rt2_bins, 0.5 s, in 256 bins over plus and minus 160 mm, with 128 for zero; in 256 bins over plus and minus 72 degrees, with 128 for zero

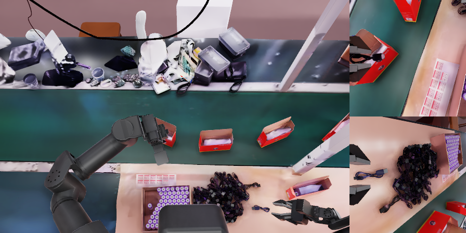R 206 -377 74, 21 72 -66, 97 -26 2, 35. L 475 109 183, 24 -11 -96, -29 94 -17, 17. Camera 18 25 1304, 44 2 -90, 2 -100 -1

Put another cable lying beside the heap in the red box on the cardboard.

0 128 128 128 128 128 128 169 168 171 120 145 110 81 248
